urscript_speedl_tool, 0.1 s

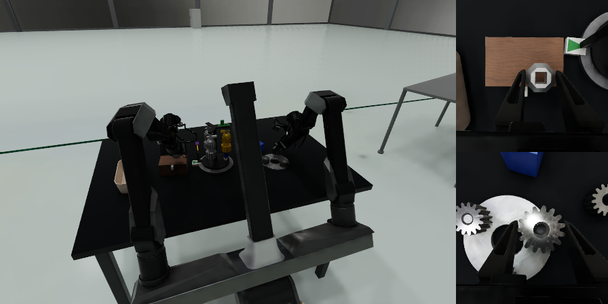R 250 633 1044, -47 80 38, 64 1 77, 51. L -232 572 900, -6 77 63, 100 0 9, 34. Camera 680, 0 53 85, 100 0 0

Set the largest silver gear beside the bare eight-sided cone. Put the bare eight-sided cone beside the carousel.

speedl(in_tool([0.036, -0.016, -0.028, 0.02, 0.09, 0.03]), a=5) # right
rq_move(147) # right
speedl(in_tool([-0.053, 0.030, -0.036, -0.08, -0.06, 0.07]), a=5) # left
rq_move(195) # left
